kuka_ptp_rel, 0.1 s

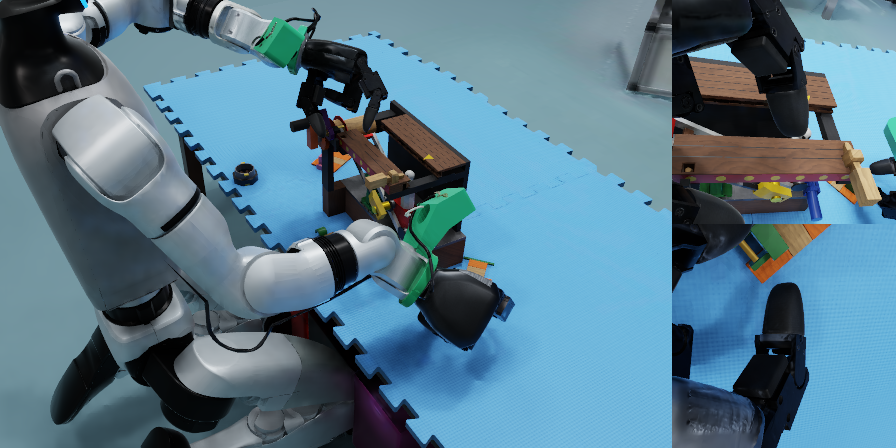R joints -23 -25 11 28 8 48 -37, 379 -246 41, 48 38 -79, 61 -79 -1, 32, tips 5 66 126, 2 106 119, -42 46 51. L joints -75 47 -80 1 -40 12 7, 319 -33 213, -29 -59 -75, -74 64 -22, 51, tips -8 -57 130, -9 -116 125, -46 -48 60. Camera -94 -681 655, 41 67 -62, 85 -53 0

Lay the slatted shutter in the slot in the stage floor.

R: PTP_REL {A1 0.01, A2 0.05, A3 -0.13, A4 -0.01, A5 0.01, A6 0.12, A7 0.04}
R: GRIP(38.6)
L: GRIP(57.3)
